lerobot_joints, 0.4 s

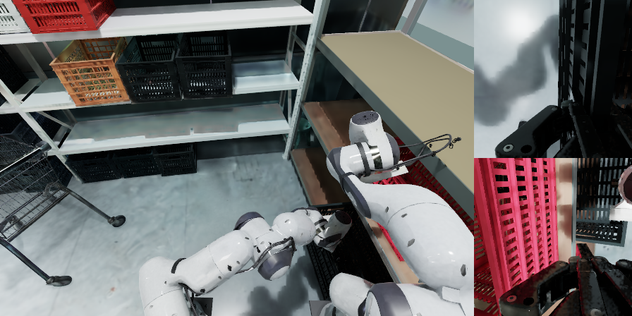R joints -24 -31 19 -136 -15 112 -11, 415 -402 909, 5 -40 -92, -12 91 -40, 0. L joints -60 69 -3 -69 4 139 105, 341 -355 407, 0 -4 -100, 16 -99 4, 15. Camera -129 78 1607, 68 3 -73, 3 -100 -1
{"right_j1.pos": -24.5, "right_j2.pos": -30.7, "right_j3.pos": 19.5, "right_j4.pos": -136.0, "right_j5.pos": -14.8, "right_j6.pos": 112.4, "right_j7.pos": -11.4, "right_grip.pos": 0, "left_j1.pos": -60.0, "left_j2.pos": 69.3, "left_j3.pos": -3.5, "left_j4.pos": -68.6, "left_j5.pos": 3.9, "left_j6.pos": 139.1, "left_j7.pos": 105.0, "left_grip.pos": 17}

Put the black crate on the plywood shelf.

{"right_j1.pos": -24.5, "right_j2.pos": -30.7, "right_j3.pos": 19.5, "right_j4.pos": -136.0, "right_j5.pos": -14.8, "right_j6.pos": 112.4, "right_j7.pos": -11.4, "right_grip.pos": 0, "left_j1.pos": -61.1, "left_j2.pos": 74.4, "left_j3.pos": -3.7, "left_j4.pos": -59.7, "left_j5.pos": 4.1, "left_j6.pos": 135.4, "left_j7.pos": 104.7, "left_grip.pos": 0}
